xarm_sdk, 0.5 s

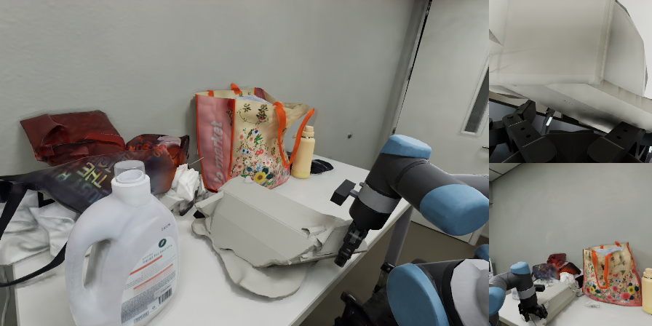R 259 51 68, 21 2 -98, 28 -96 4, 85. Camera 27 569 446, 74 -59 -32, -60 -80 8
arm.set_servo_cartesian([258.8, 51.2, 67.8, 177.7, -12.1, 16.7])
arm.set_gripper_position(847)

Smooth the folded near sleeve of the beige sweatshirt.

arm.set_servo_cartesian([262.4, 51.8, 69.7, 178.1, -10.9, 16.1])
arm.set_gripper_position(848)
